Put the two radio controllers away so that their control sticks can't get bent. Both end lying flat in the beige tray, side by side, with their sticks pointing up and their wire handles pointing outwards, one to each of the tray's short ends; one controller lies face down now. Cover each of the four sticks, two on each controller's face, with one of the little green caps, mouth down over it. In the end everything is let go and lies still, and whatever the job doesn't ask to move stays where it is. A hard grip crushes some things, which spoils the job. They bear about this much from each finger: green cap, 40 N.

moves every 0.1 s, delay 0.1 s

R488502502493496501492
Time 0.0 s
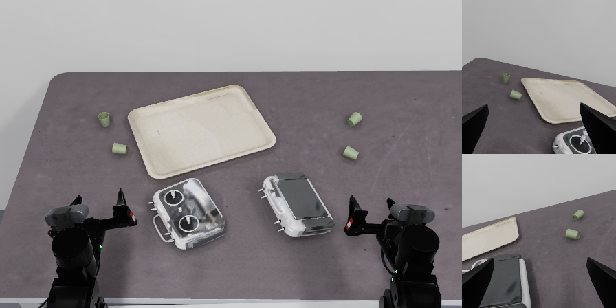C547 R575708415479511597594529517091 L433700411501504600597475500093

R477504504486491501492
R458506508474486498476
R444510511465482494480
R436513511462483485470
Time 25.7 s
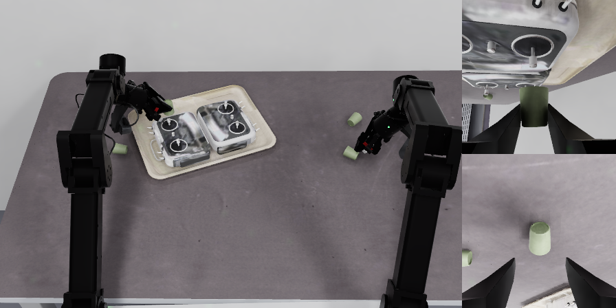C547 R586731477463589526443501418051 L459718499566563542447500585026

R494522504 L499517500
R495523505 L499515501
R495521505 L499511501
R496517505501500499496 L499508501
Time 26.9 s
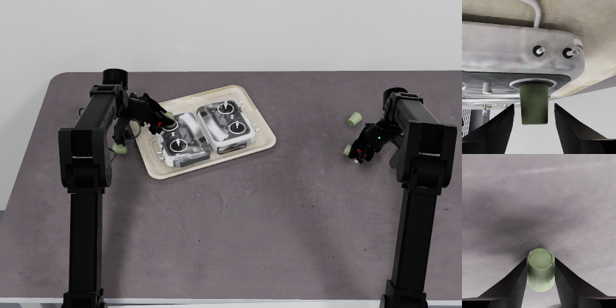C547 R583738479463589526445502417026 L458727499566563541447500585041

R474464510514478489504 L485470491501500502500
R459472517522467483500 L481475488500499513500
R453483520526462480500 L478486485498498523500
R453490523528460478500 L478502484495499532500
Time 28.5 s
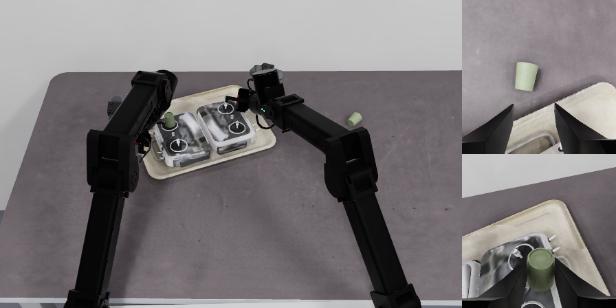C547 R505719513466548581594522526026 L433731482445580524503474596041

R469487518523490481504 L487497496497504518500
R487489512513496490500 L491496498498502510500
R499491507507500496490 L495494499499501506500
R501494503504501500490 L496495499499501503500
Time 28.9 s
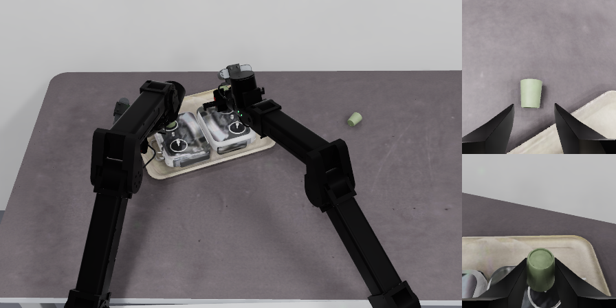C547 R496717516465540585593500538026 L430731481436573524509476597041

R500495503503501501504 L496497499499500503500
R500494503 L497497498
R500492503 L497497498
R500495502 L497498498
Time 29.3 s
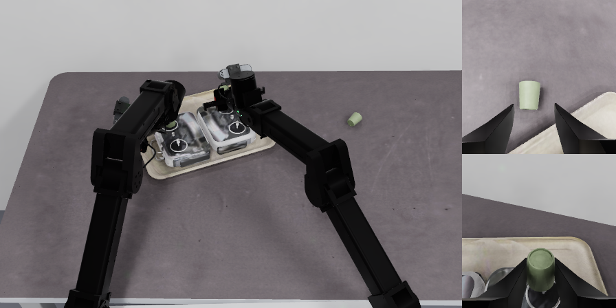C547 R496716517466538586593500537026 L430731481435572524510477597041

R500497501 L498499499
hold
hold
hold
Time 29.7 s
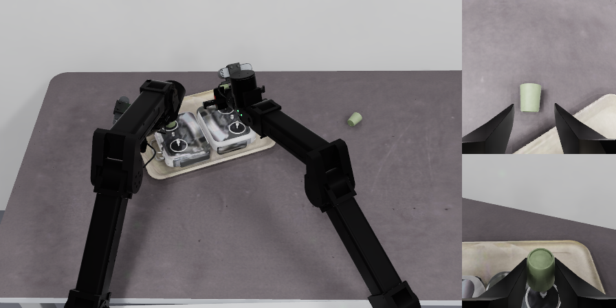C547 R496716517466537586593500537026 L430730481434571524510477597041

hold
R500504500 L498504501500501500500
R500508500499499499500 L497508501
R501515500 L494513503501502500500
R500521500 L492516505502502499500
R500524499499500499490 L491517507
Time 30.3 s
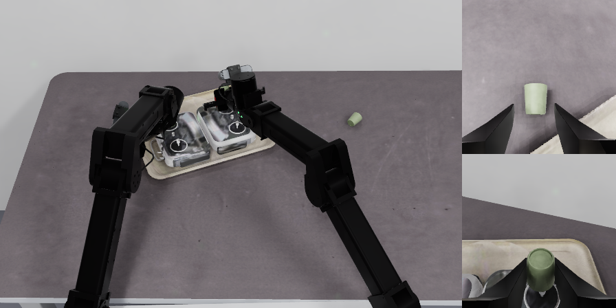C547 R497719517466538586593500537026 L427736481433571523512479597041

R498521499499499500504 L492517507
R499516500 L495514505
R498514500 L497514504
R498509500500499500517 L499509503500501499478
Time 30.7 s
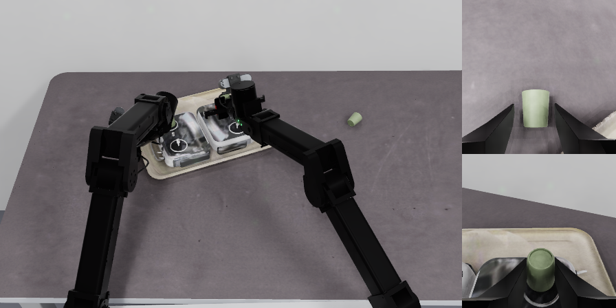C547 R497725517466538586593499537026 L424741482433570525512478597041

R499506499500499500517 L500505502500501499478
R499504499500499500510 L501502501500501499487
R499502499 L501502501501500499493
R501491492 L501494501501500499493
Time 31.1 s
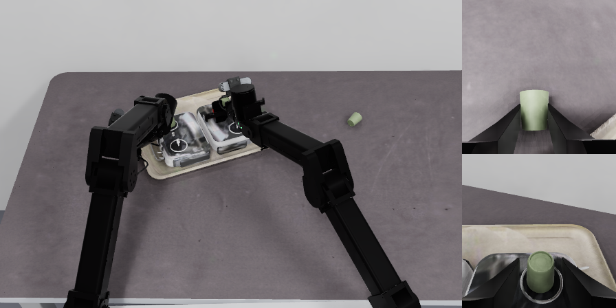C547 R497727517466538586593499537042 L424742482433570525513478597027

R504482485 L502485500500500498493
R521473482497505501500 L508470500502499491490
R537469482495510503500 L514460499504498484490
R558487489490518503500 L525467498506496470490
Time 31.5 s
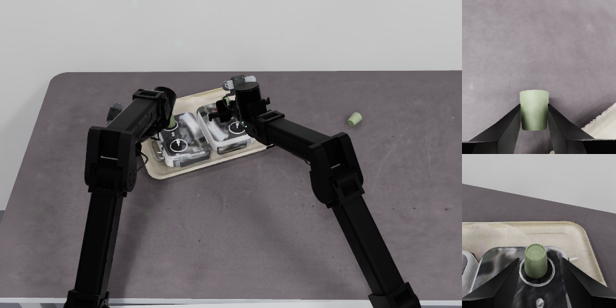C547 R506718510472542586595502530042 L428731483444578527508473596026

R574506498486524503500 L533481495506495461490
R582519500483527502505 L539490495505494456490
R581519498484528503505 L541489496505493455490
R577513496486528503500 L543488497504493454490
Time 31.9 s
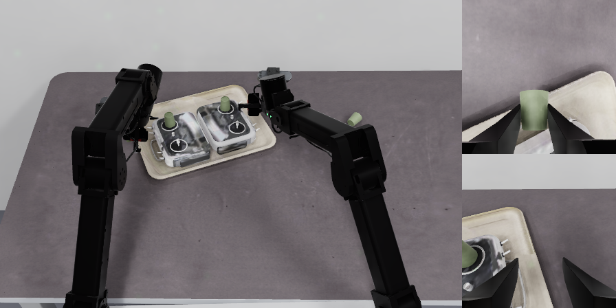C547 R536723510499558582600507496046 L441726480489595529485470594026

R577512496487529503500 L543486499504493453490
R577511496488530502500 L544484499503495453490
R578512497490530501500 L545482500502497453490
R578517495489530500505 L544480500501500455490
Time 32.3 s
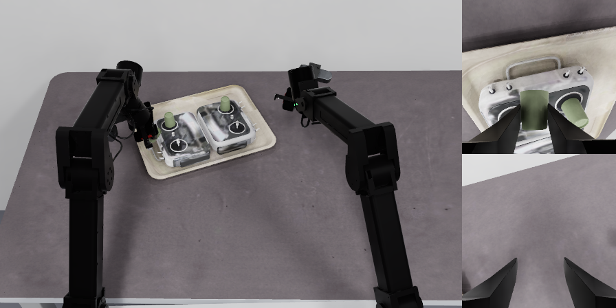C547 R562725511523567571593507463047 L454723479535589531465482592026

R577517494489530499505 L542480500500501457490
R560513493492524499500 L532482500500502467490
R544510492493518499500 L523483500501503476490
R520506494496509499500 L513488501501502486490
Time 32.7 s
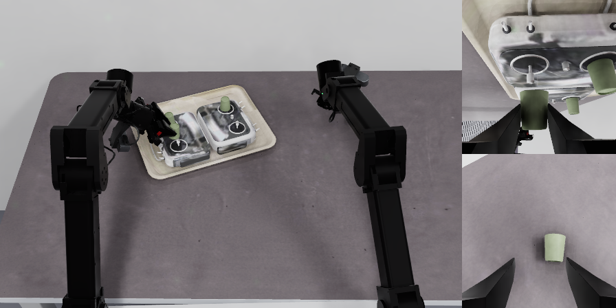C547 R587729510543572554576502436051 L466719479569567529462499593026

R506504494497504499500 L506492501501501493490
R500502496 L503495501501500497490
R500501497 L502497501
R501501498 L502496501
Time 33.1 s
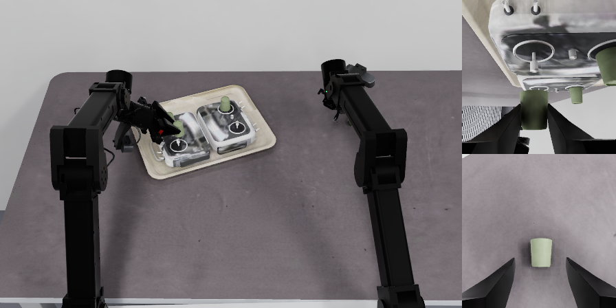C547 R588730509544573552575502434051 L467718479571564529463500593026

R502501498 L502496501
R501502498 L501496500
L501497500
L500498500
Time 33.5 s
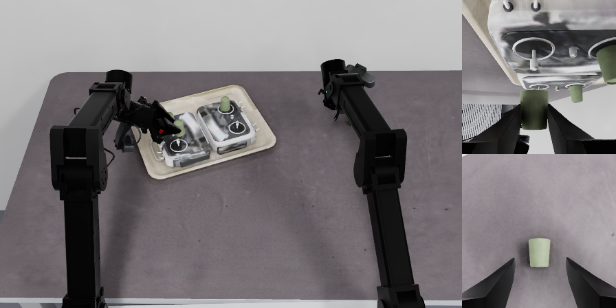C547 R588730509545573551574501433051 L467717479572563529463500593026

hold
hold
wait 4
R501503501 L500504500
R502507503 L499508500500500499490
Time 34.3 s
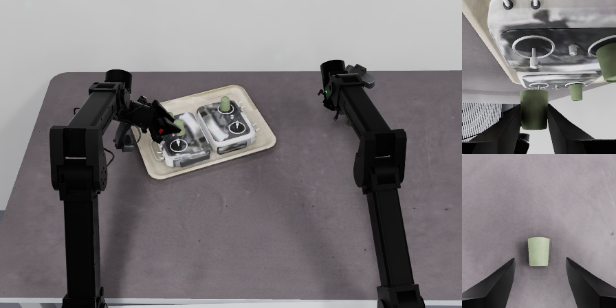C547 R588730509545573550574500433051 L467717479573562529463500593026

R504515506 L498514499
R505520508 L497519500500500498490
R506520509 L499520501
R507518509501500500500 L500520501
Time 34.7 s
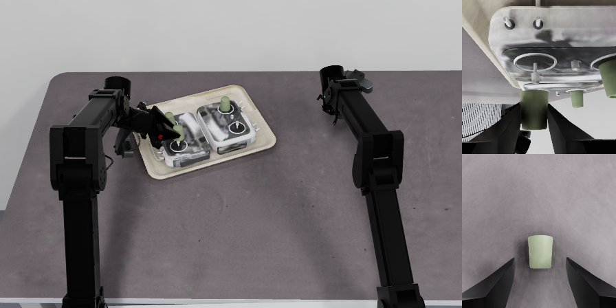C547 R590738511546574549574499433051 L466723479574561529463501593026

R504512508501500500495 L501517501
R503509506501500501495 L501515501
R501504503501499501470 L501509501500500500516
R501500503501499501473 L500506500500500500516
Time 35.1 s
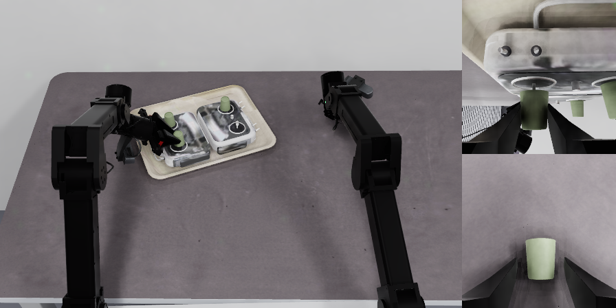C547 R591743512547573549573499432030 L466728479574561530463500593035

R500499502501499501486 L501503500500500500511
R499497502501499501494 L501503500
R498486501501499501494 L498496499
R498473501501499501494 L495491497
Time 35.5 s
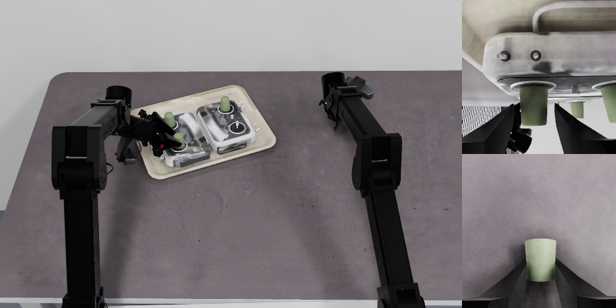C547 R591742513546573550573500432026 L466728479574561530463500593041

R479464497506503513504 L488481495
R460465492511507525500 L483472494500500501500
R438475488513512540500 L473473490500497506510
R425482489515514549500 L466478487500493510510
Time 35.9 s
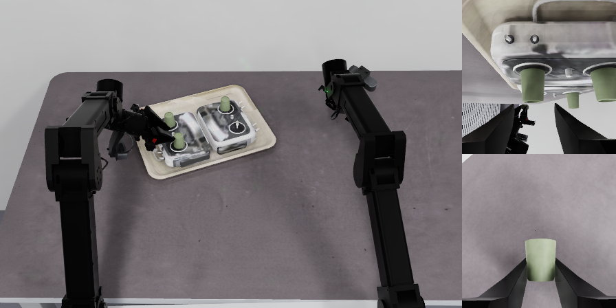C547 R580729510531578555564526427026 L460719477572562531461500592045

R422487488511517553500 L456487485499489515519
R423486489507518554500 L450495484499487518514
R423485488500518554500 L447498484498486520521
R424484488495518554500 L447497485498485520515
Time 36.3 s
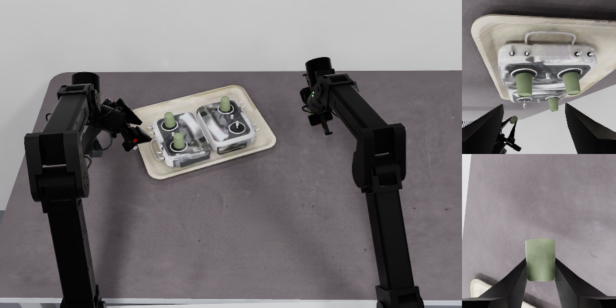C547 R547725504485579559509561421026 L440713470549576542446489583073

R424484486488516552500 L451496485498486519519
R424483485483515551500 L454497485497487518512
R423483484478513549500 L466498489497491514510
R424487484473510547500 L476500491497493510506
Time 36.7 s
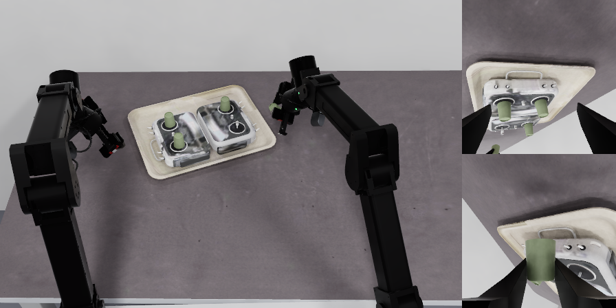C547 R522719500452571552466539415026 L426711466529584546437480575089

R442491486476507536500 L488501495498497505500
R458492489480504526500 L494501497499499503500
R479493495489502514500 L497501498
R493497497494501506500 L498501499
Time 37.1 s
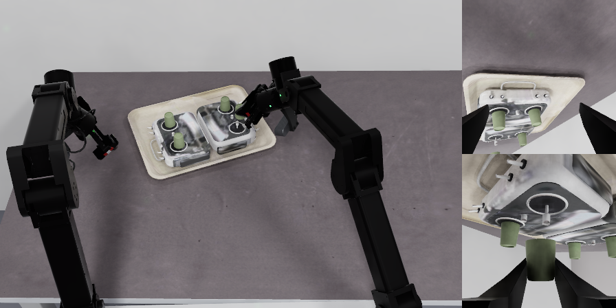C547 R504717496432562540452504412026 L423711465526585546436479574091

R499500498497500502500 L498500499
R499500498 L498501499
R499500498
R499500498
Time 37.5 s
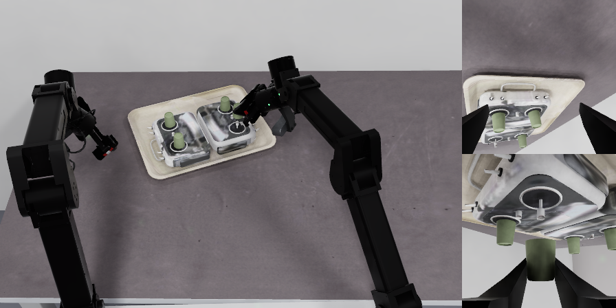C547 R504716496432562539452502412026 L423712465524586546436479574091

hold
hold
hold
hold
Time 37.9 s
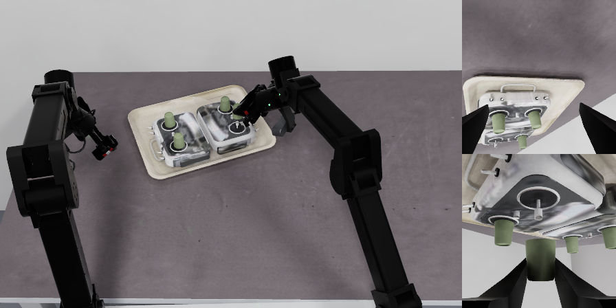C547 R504716496431562538452501412026 L423712465524586546437478574091

R499504500
R499508501501500500500
R499514501
R498517502502500500500
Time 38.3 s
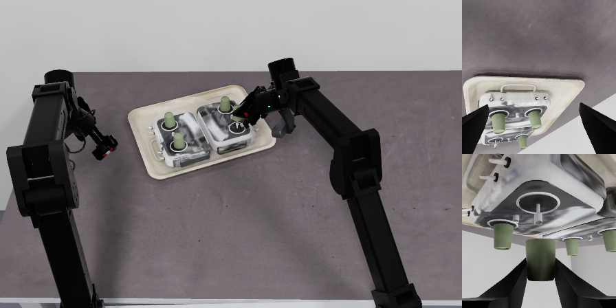C547 R504721496431562538452500412026 L423712465524586546437478574091

R498515502
R499513502
R500510502
R499508501
